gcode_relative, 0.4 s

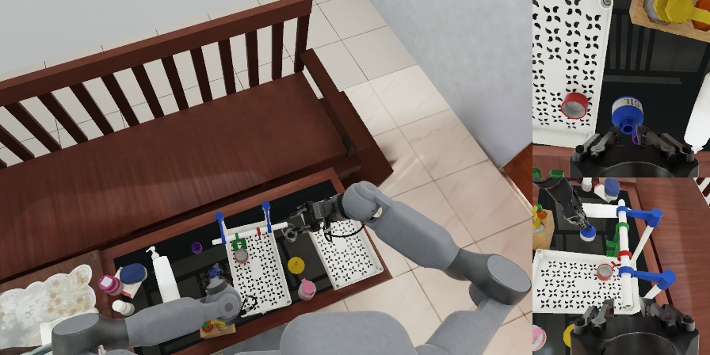R 468 -26 312, 10 58 -81, 95 19 25, 34. L 355 229 138, 45 19 -87, -39 92 0, 21. Camera 65 52 1461, 44 -1 -90, -3 -100 -1

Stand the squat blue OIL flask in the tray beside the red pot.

T1 G91 G1 X0.0 Y0.0 Z0.0 A0.0 B0.0 C0.0 S34.1
T2 G91 G1 X17.4 Y-43.1 Z1.3 A0.2 B0.1 C-5.1 S0.0
